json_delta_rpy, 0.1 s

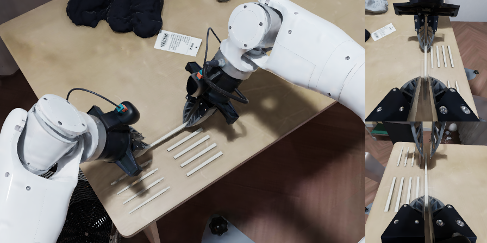R 426 -264 26, -1 58 -82, 100 2 0, 6. L 424 -149 55, 2 -57 -82, -100 -3 0, 18. Camera 91 -28 820, 38 -25 -89, -54 -84 0

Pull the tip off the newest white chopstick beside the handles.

{"right": {"grip": 0.00}, "left": {"position": {"x": -0.3, "y": -3.2, "z": -10.2}, "grip": 0.21}}
